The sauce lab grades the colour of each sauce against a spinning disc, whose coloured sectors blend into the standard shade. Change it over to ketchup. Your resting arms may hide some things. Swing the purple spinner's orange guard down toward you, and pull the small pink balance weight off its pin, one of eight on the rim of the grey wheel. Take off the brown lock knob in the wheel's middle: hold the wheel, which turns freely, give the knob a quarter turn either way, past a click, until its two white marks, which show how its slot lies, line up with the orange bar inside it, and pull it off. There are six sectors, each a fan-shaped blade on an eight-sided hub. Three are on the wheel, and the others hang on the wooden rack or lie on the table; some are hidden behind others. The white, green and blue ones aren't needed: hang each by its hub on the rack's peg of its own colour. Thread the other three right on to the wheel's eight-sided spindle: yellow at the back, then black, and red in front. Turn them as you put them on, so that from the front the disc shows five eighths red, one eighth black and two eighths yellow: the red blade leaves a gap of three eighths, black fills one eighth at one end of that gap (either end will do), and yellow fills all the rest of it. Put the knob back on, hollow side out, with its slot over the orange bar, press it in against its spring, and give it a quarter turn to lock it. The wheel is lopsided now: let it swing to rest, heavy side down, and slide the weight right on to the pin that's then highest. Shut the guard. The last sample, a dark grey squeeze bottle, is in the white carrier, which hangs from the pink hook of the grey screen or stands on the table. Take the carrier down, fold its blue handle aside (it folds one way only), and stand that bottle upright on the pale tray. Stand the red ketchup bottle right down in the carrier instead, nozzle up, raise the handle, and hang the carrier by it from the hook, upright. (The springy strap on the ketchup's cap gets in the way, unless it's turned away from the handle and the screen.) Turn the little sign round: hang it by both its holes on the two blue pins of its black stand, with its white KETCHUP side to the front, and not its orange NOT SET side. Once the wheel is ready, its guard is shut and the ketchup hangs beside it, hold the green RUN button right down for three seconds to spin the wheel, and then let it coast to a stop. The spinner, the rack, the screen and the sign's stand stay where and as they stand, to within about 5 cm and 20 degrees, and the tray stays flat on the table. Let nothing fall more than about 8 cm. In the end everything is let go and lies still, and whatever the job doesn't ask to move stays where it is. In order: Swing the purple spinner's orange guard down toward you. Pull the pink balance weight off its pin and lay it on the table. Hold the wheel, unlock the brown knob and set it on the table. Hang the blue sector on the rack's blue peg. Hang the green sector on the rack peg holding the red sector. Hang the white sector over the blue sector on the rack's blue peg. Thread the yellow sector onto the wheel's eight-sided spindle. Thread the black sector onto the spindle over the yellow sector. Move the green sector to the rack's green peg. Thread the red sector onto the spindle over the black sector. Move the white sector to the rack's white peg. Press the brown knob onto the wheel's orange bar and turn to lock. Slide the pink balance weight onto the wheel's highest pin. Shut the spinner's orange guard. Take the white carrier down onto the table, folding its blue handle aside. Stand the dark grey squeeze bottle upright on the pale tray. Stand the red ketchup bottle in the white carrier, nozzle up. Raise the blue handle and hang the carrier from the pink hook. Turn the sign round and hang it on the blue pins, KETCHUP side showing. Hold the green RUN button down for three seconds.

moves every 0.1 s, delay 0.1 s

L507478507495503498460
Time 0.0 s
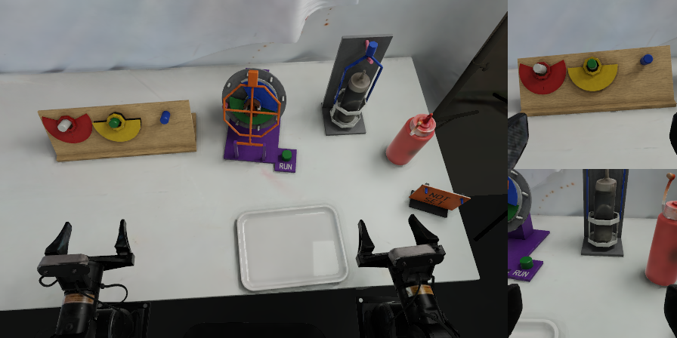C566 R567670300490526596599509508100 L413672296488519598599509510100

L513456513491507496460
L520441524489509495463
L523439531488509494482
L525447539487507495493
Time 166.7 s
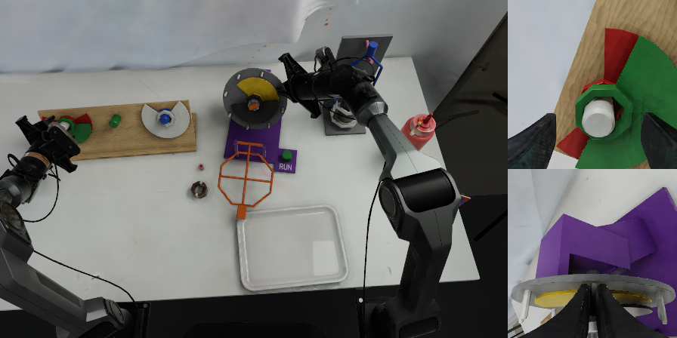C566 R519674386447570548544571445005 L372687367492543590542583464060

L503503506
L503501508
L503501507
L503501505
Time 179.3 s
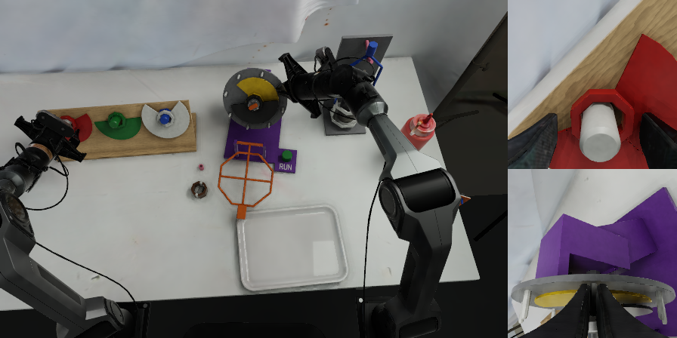C566 R519674386447570548544571445005 L370691371492549587574561472058

L503500502500501500472
L502500501500500500472
L501500500500500500484
L501500500500500500489
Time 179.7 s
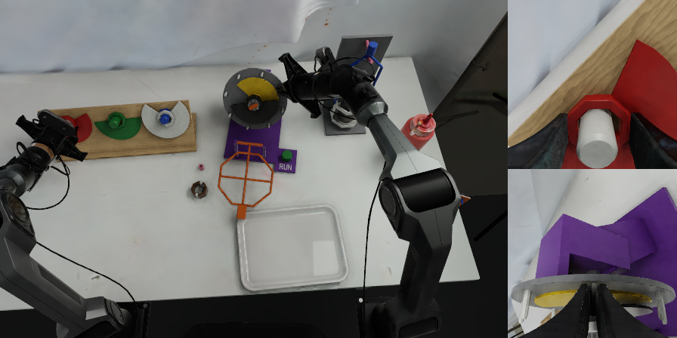C566 R519674386447570548544571445005 L371691371493549587574561472042

L500500500500500500489
L500500500500500500489
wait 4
L500496493
L499492486
L499488480
L499487477
L499486477
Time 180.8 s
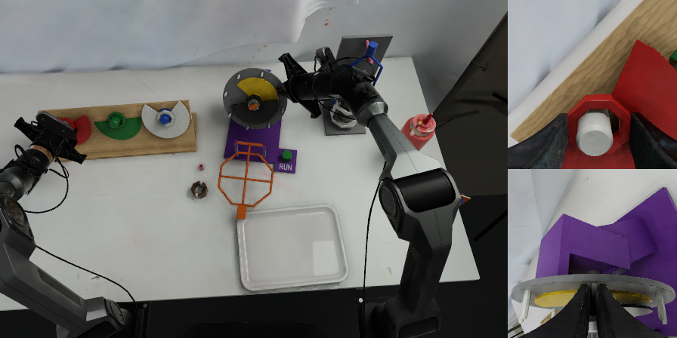C566 R519674386447570548544571445005 L371689367493549587574561471042

L499486477
L502482471
L505477465499501501490
L518478477497504504490
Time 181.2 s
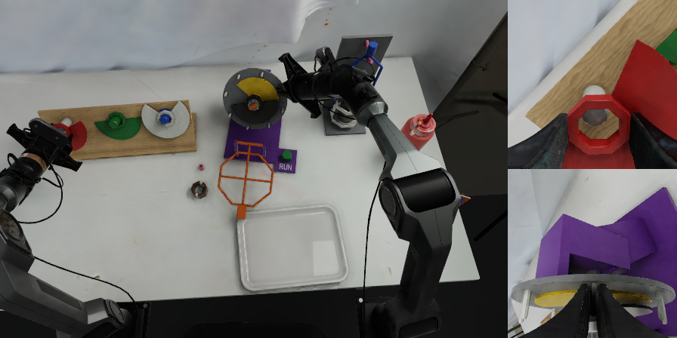C566 R519674386447570548544571445005 L372683359493549587574561471042

L529480491496508506490
L537484501494509508490
L529490502495507507490
L527489506497506509490
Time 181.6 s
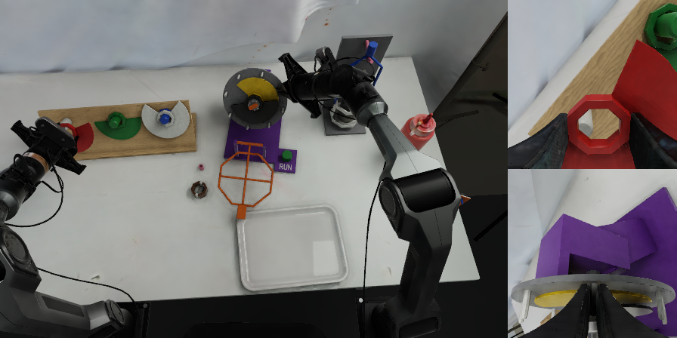C566 R519674386447570548544571445005 L384678359499553585567564461042

L526485511500505511490
L531480515501506513490
L521483511501504510490
L521484512501504510490
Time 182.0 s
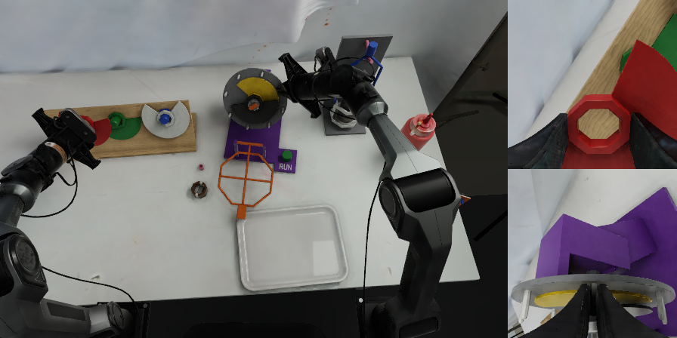C566 R519674386447570548544571445005 L395674364500553585556570456042

L524485513502504511490
L530483516503505512490
L522485512503503510490
L522485512503503509490
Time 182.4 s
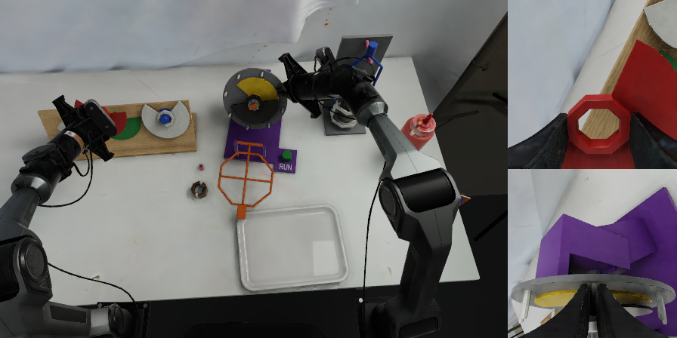C566 R519674386447570548544571445005 L407670369502552585545576452042

L525485513503503510490
L531484516503504512490
L522488512503502510490
L522492510502502509490
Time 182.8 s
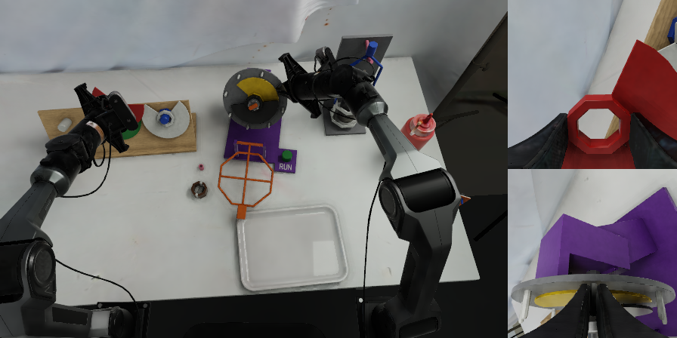C566 R519674386447570548544571445005 L417666373503550586535581452042

L526493510502503510490
L532492511502504511490
L523493509501503509490
L523495505500503509490
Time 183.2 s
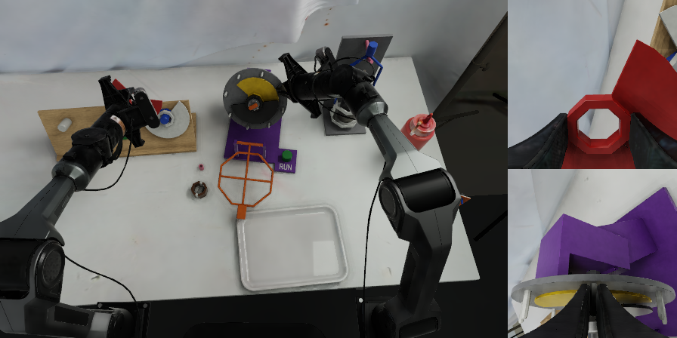C566 R519674386447570548544571445005 L429664376504549587524584452042

L527496501499503508490
L534496499499504509490
L525497499498503507490
L525499498498502507490
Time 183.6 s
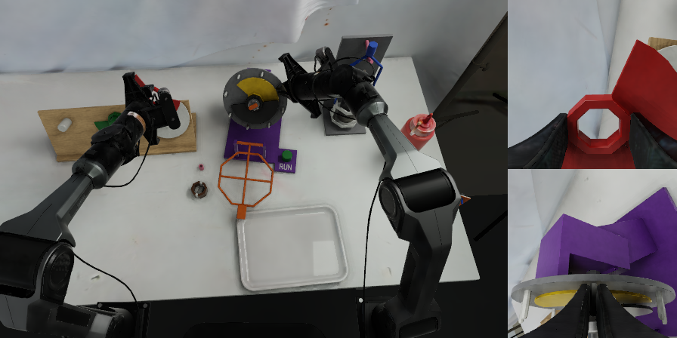C566 R519674386447570548544571445005 L441663376505549587515586450042

L529500497499503508490
L536500496499504509490
L527499497500503507490
L526499497500503507490
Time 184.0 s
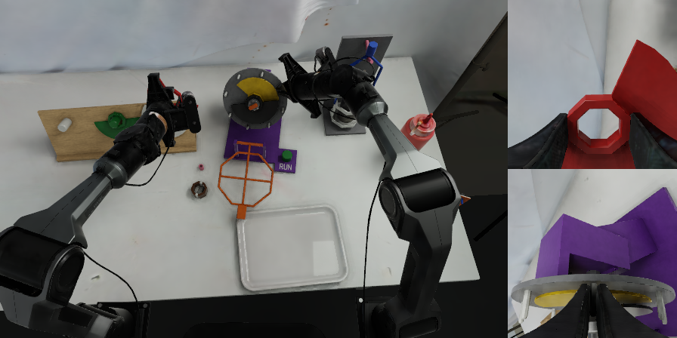C566 R519674386447570548544571445005 L453664375506552585506585448042

L528500496500504508490
L534501495499505509490
L526500496500504507490
L526501495500503507490
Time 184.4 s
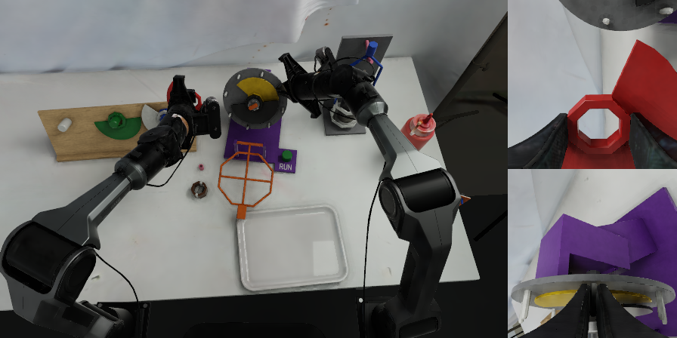C566 R519674386447570548544571445005 L465664373509553584497585447042

L528502495500503507490
L535503494500504508490
L526501496500503507490
L526502496501503506490
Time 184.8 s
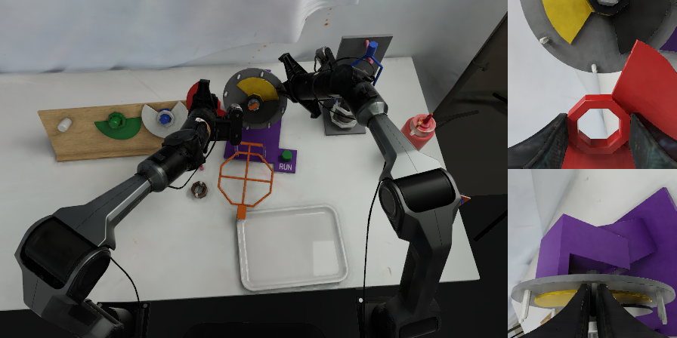C566 R519674386447570548544571445005 L477666371510554583488584447042

L528503496502503506490
L533504495503503507490
L526502497503503506490
L521502501504502505490
